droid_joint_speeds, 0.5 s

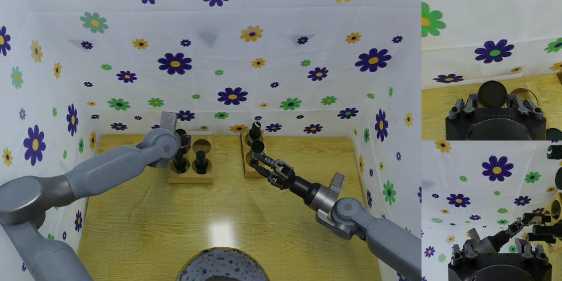R joints -26 9 -35 117 150 -15 -25, 456 -113 279, 57 82 0, 1 -1 -100, 65. L joints -25 -48 68 -96 -125 27 -52, 626 126 128, 56 -9 -82, -17 -99 -1, 46. Camera 9 7 1182, 50 1 -87, 0 -100 -1

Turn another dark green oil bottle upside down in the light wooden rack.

[0.00, 0.00, 0.00, 0.00, 0.00, 0.00, 0.00, 0.36, -0.05, -0.02, 0.12, 0.02, 0.00, -0.07, 0.07, 0.98]
